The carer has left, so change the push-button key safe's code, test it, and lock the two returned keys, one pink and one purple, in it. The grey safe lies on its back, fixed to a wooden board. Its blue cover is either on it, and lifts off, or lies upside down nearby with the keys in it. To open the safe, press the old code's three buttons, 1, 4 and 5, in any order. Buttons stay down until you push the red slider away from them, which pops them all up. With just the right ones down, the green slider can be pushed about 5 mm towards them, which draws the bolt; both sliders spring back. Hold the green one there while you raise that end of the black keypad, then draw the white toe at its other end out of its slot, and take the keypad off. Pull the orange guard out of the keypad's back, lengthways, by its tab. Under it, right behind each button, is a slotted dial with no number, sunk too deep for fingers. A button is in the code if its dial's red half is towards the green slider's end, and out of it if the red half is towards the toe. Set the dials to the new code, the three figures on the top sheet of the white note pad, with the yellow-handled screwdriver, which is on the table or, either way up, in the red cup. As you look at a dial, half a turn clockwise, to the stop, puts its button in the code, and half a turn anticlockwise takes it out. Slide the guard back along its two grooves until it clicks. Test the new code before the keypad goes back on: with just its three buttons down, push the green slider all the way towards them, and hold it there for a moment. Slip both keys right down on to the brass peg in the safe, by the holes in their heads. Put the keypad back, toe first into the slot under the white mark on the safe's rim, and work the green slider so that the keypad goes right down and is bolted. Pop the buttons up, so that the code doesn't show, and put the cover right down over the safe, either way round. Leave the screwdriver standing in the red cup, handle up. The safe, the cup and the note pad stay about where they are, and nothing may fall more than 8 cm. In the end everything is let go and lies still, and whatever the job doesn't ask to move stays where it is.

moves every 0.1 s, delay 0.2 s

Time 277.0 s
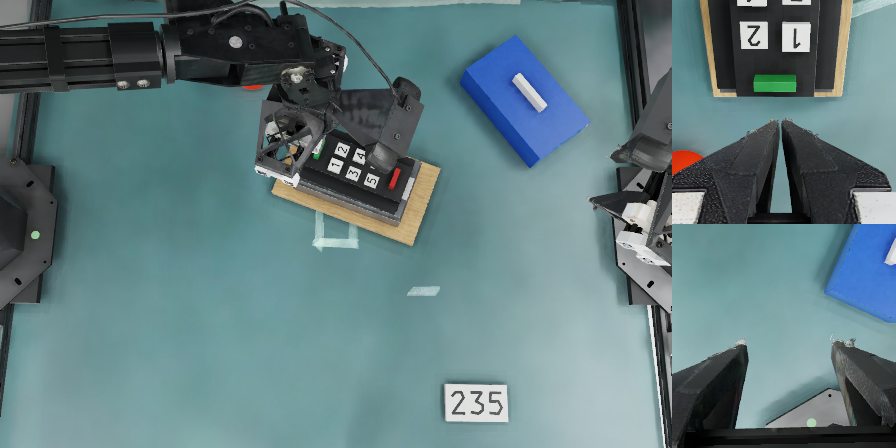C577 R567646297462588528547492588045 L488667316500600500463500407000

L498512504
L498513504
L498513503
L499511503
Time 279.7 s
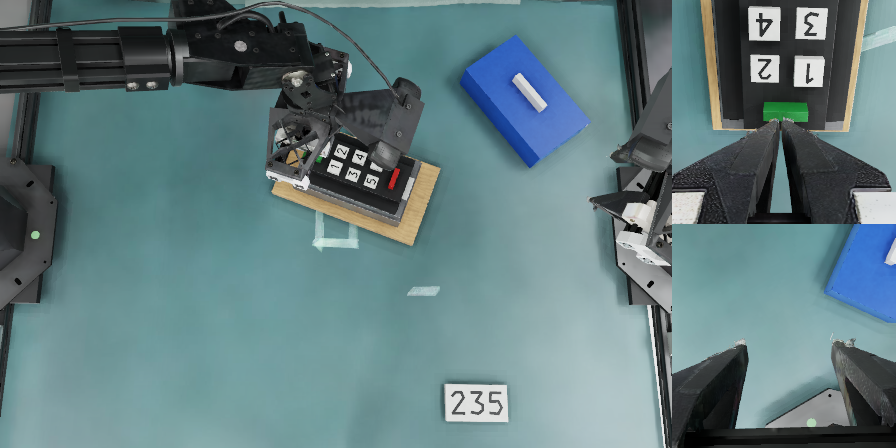C577 R567646297462588528547492588045 L492672316507600496466499406000

L501500498
L501500498
L501500498
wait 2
L498501500501500501500
L496503501501501503500
L493501502502501504500
L490499503502501505500
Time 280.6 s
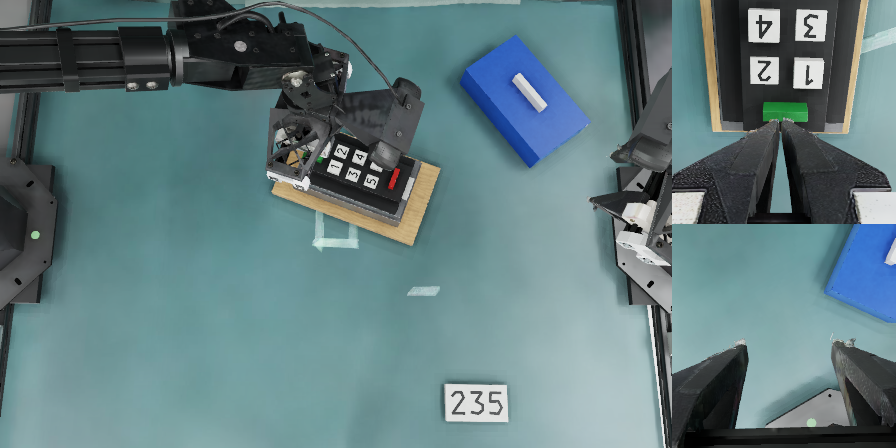C577 R567646297462588528547492588045 L492672316507600496466499406000

L495489502502501502500
L501480500502500498500
L513479496502500498500
L521479493502501498500
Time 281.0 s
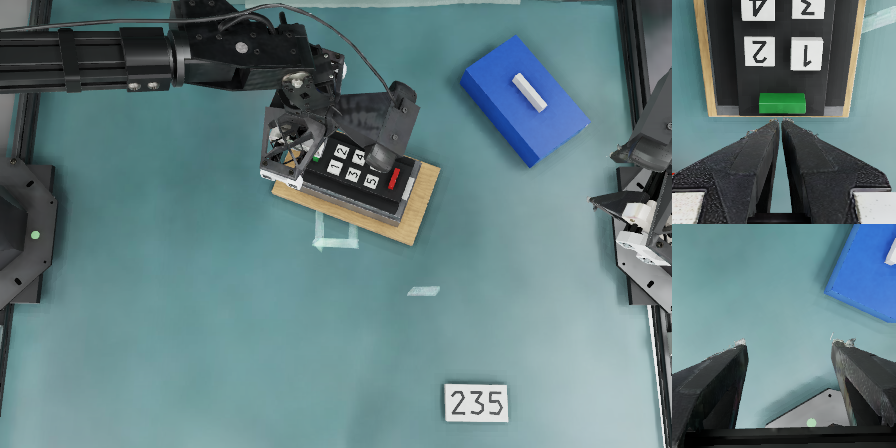C577 R567646297462588528547492588045 L489672316502600497465498406000

L523484492
L515492495
L512494496501500501500
L512494497
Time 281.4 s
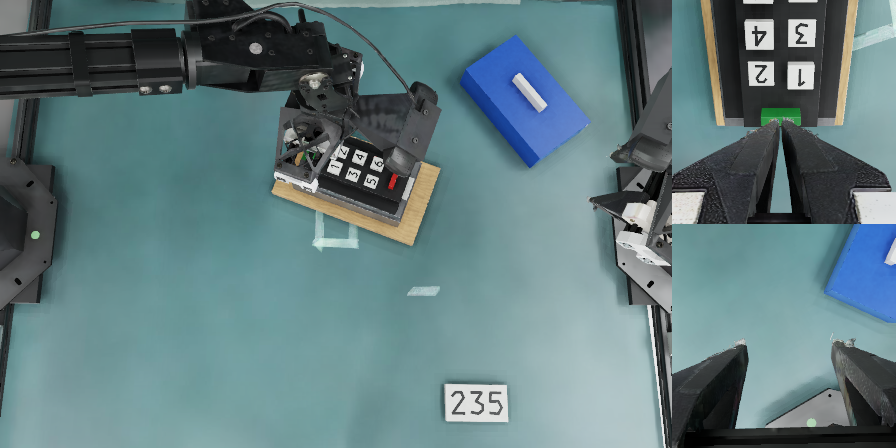C577 R567646297462588528547492588045 L494668314503600498464499407000

L513494497
L512494496501500500500
L511494497
L510494498501499500500
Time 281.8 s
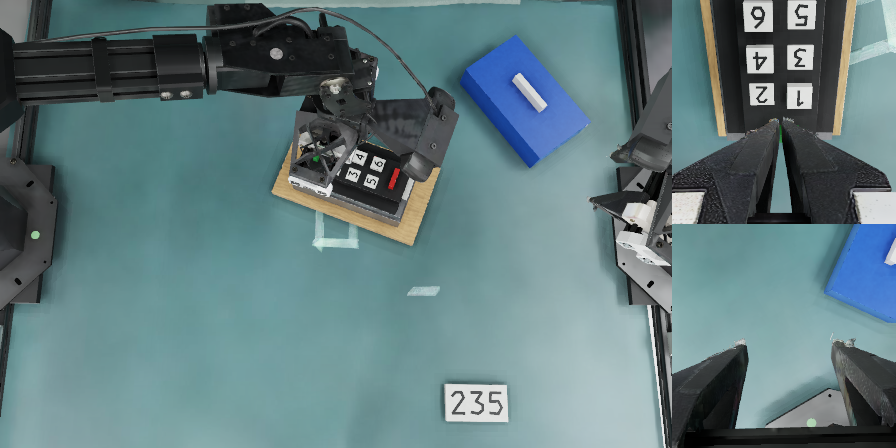C577 R567646297462588528547492588045 L498667313501600498464499407000

L510493498
L509493498501499500500
L506494499
L504495499
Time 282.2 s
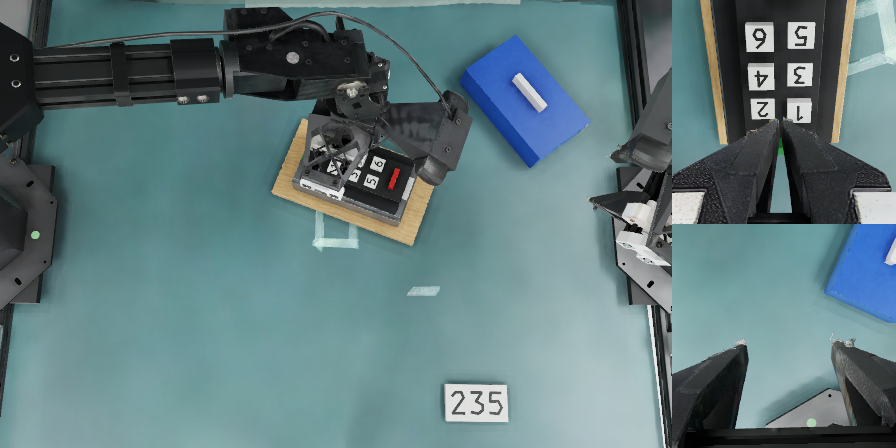C577 R567646297462588528547492588045 L501667312500600498464498407000

L503495500
L503495500
L503495500
L502496501
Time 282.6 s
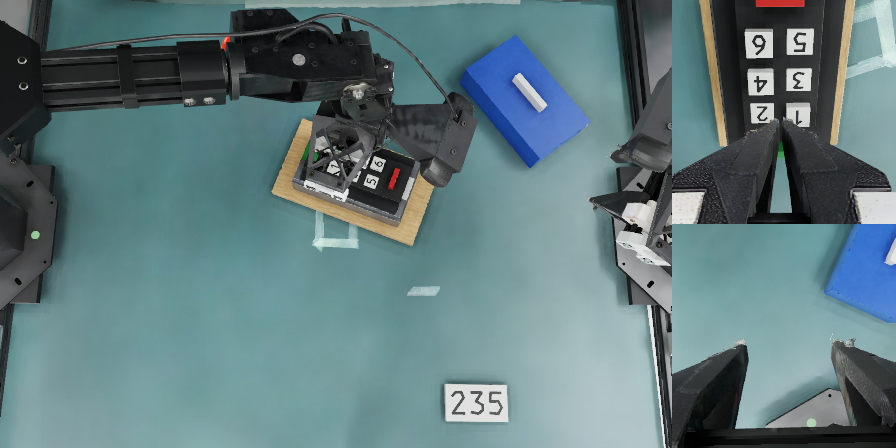C577 R567646297462588528547492588045 L501666312500600498464498407000

L501498500
hold
hold
L511501495
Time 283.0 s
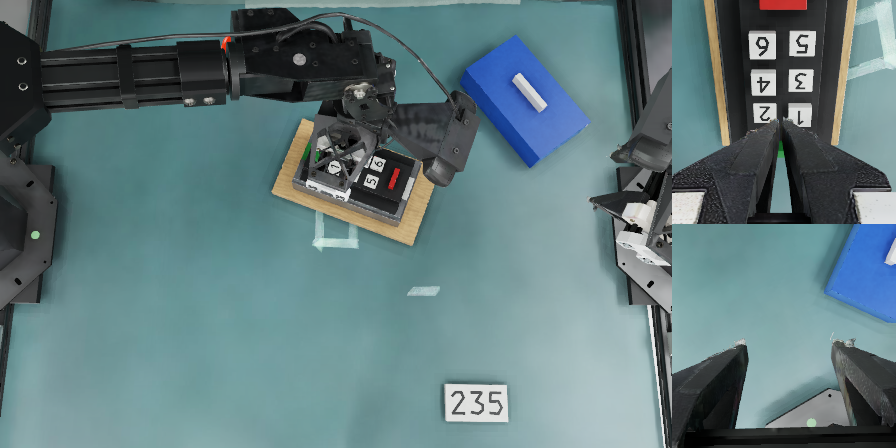C577 R567646297462588528547492588045 L502666312500600499464499407000

L521503491501500498500
L523505489
L516504492
L512505495
L511506497
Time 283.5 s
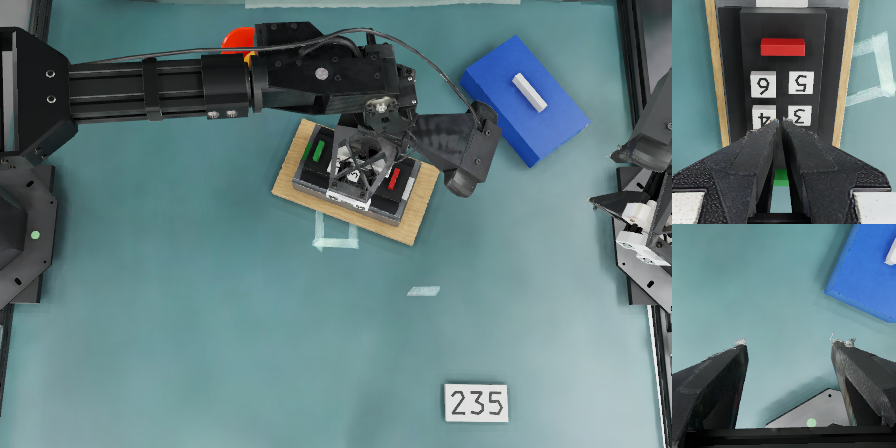C577 R567646297462588528547492588045 L508667308502600500464500407000

L510507497
L508506497
L505506498
L502507500
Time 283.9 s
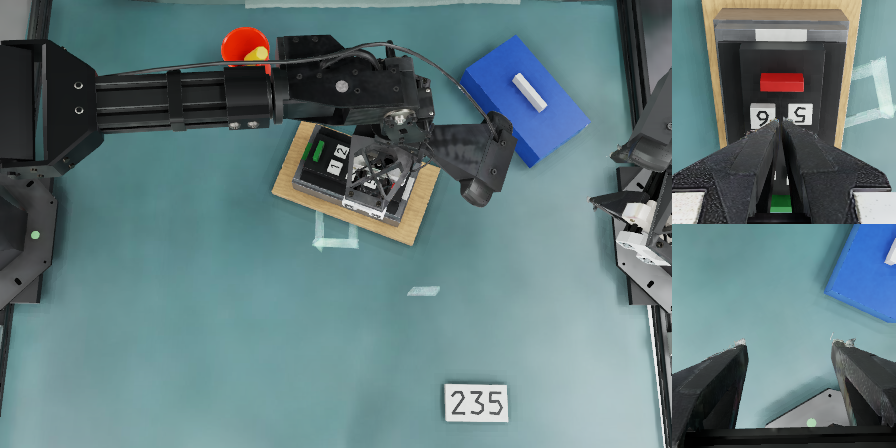C577 R567646297462588528547492588045 L512669307502600500464500407000

L500508501500500501500
L500509501
L499508500
L499505500
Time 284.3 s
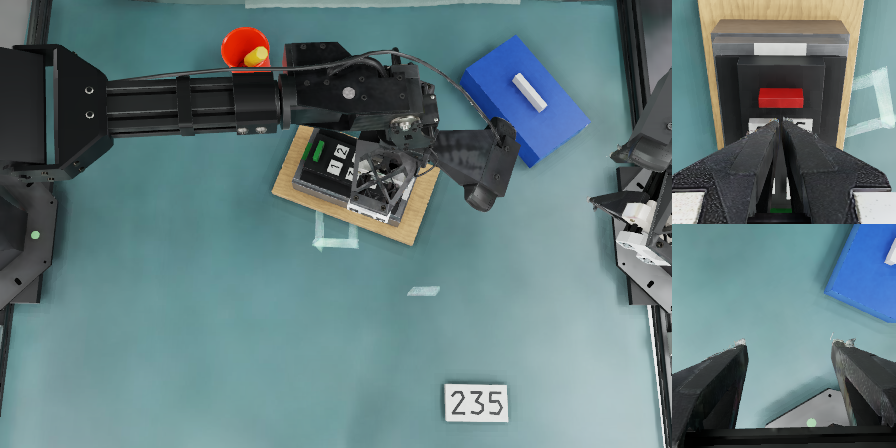C577 R567646297462588528547492588045 L512671307502600500464500407000

L498503500
L498504500
L497504500
L497503500
